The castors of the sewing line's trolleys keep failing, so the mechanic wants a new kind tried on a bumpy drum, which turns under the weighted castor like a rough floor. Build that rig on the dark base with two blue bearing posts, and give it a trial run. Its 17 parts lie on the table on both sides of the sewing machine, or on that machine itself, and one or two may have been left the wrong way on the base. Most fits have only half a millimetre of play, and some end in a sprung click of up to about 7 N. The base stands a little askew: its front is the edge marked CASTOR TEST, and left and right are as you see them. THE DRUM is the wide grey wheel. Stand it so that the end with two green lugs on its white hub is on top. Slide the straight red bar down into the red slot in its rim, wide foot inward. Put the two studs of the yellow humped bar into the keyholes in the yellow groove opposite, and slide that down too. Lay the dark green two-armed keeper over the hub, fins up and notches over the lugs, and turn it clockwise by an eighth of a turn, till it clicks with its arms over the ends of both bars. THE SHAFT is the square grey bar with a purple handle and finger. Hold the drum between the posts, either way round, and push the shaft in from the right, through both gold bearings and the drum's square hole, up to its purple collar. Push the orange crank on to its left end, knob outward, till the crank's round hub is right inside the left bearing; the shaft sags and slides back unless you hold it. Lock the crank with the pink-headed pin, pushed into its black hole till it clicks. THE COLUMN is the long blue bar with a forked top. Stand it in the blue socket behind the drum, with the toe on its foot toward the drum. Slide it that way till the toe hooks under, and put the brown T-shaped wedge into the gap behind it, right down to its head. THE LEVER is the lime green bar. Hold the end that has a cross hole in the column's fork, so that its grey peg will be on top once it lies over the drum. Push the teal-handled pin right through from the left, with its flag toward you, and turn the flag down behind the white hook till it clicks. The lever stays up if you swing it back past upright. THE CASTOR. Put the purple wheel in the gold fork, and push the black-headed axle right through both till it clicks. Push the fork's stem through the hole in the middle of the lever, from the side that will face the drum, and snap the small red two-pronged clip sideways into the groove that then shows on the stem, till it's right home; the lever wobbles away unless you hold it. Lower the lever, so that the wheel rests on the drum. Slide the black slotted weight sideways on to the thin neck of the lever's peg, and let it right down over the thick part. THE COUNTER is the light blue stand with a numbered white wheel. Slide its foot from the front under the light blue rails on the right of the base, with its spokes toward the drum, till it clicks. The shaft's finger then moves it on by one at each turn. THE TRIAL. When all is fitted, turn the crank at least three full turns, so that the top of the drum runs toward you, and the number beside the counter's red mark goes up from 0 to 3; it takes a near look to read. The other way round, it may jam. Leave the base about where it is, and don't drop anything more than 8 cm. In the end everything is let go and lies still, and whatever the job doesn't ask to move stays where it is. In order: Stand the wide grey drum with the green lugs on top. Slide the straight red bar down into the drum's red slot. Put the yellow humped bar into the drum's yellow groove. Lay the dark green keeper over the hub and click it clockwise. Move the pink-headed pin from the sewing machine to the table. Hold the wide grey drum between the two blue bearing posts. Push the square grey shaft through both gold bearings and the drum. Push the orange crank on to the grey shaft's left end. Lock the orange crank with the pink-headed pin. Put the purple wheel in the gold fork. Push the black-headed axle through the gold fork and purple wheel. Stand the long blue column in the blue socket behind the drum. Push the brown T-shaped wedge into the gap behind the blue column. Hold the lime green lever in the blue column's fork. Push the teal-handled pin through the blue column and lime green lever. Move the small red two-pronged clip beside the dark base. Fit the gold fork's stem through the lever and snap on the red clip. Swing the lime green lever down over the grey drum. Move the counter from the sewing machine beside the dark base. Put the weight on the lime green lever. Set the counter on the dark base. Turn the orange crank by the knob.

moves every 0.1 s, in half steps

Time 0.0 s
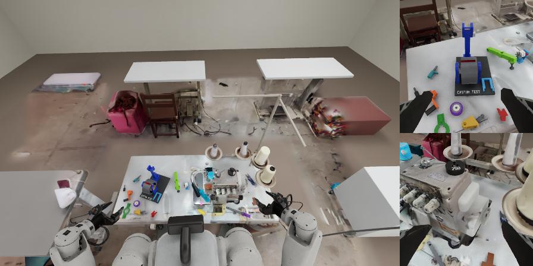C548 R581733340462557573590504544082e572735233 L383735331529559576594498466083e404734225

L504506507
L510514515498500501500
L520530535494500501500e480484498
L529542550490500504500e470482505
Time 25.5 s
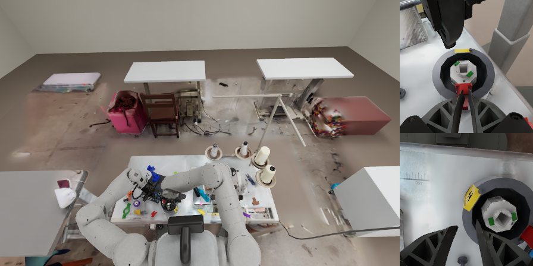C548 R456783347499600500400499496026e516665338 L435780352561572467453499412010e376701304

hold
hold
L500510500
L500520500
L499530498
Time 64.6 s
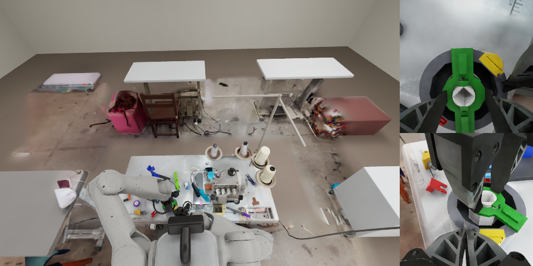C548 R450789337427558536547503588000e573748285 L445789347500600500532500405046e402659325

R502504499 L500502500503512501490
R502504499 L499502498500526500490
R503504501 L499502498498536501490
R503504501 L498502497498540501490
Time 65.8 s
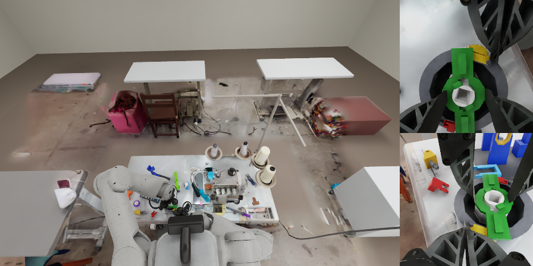C548 R450789336427558536546504589000e573748285 L446789348501600501449501414046e412654327

R505502504 L492502491498540504490e500500500
R505502504 L495502492498528501490
R505502504 L496502490498518501490
R505502504 L495502492498508501490
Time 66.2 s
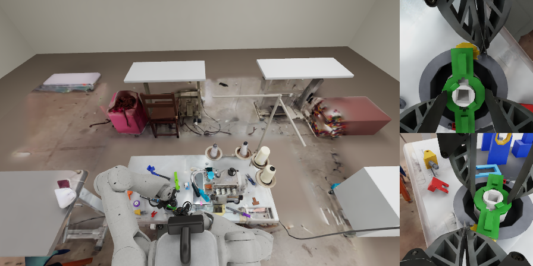C548 R450789336427558536546503589000e573748285 L446789348501600501434501425046e412653327

R505502504 L495502492
R505502504 L495502492
R505502504 L495502492
R505502504 L496502490
R505502504 L496502490
R505502504 L495502492
R505502504 L495502492
R505502504 L495502492
R505502504 L496502490
R505502504 L496502490
R505502504 L495502492
R505502504 L495502492
R508504505 L495502492
R509506506 L496502490
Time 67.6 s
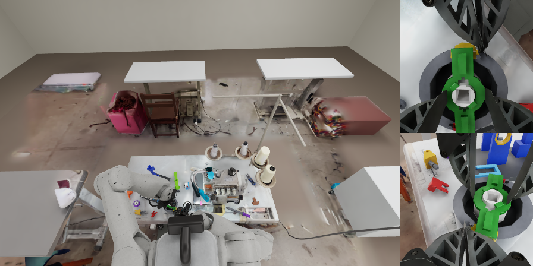C548 R450789336427558536546503589000e573748285 L446789348501600501433502425046e413653327

R509506506 L496502490497510502490
R508506505 L496502493497520502490
R508506505 L496502493498522501490
R509506506 L496502493498522501490
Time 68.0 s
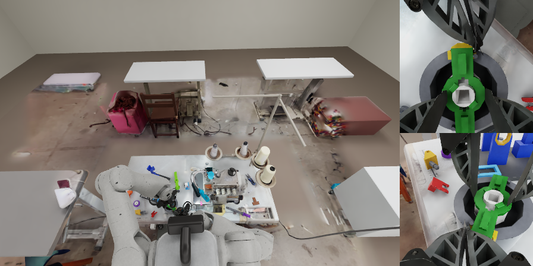C548 R450789336427558535546504589000e573748285 L446789348501600501426501433046e414653327

R509506506 L495502492497524502490
R510506508 L492502491498524504490
R510506508 L489502490498514504490e497502499
R511506510 L489502490e492504498
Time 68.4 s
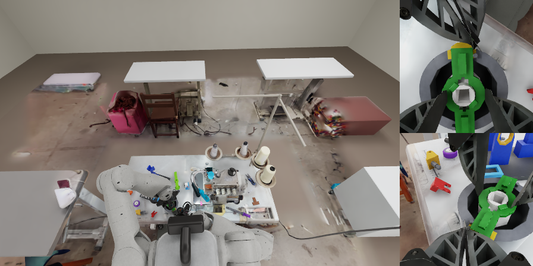C548 R450789336426558535545504589000e573748285 L447789348501600501416502445046e415652327

R512506511 L489502490
R510506512 L491502489
R510506512 L491502489
R512506511 L491502489
R512506511 L491502489
R510506512 L491502489
R510506512 L491502489
R512506511 L491502489
R512506511 L491502489
R510506512 L491502489
R510506512 L491502489
R512506511 L495502496498500501514
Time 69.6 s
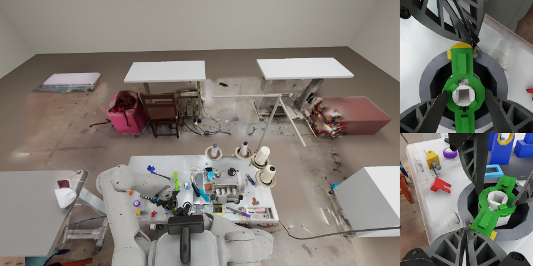C548 R450789336426558535545504589000e573748285 L446789348501600501416501445047e415653327

R512506511 L501500502500500500514
R510506512 L503500501502500499510
R509506511 L504498502
R504500507500500500500 L502490499
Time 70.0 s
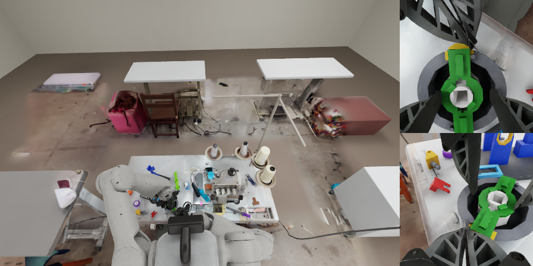C548 R450789336426558535545504589000e573748285 L446789348501600501416502445058e414652327

R500492500 L501482502
R511478495 L501466502
R519464488 L501454502
R514458489 L502460503
